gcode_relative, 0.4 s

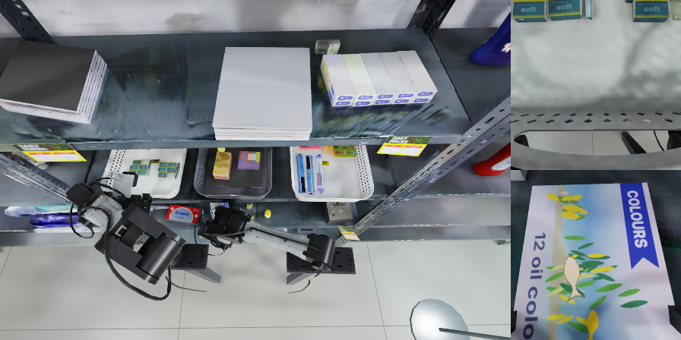R 239 153 17, 72 16 -67, 22 -97 1, 85. L 173 376 436, 54 2 -84, -2 -100 -3, 89. Camera -125 -44 1241, 46 3 -89, 3 -100 -2

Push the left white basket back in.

T1 G91 G1 X0.0 Y0.0 Z0.0 A0.0 B0.0 C0.0 S44.6
T2 G91 G1 X9.6 Y-0.4 Z-0.5 A0.0 B-0.1 C0.0 S88.8
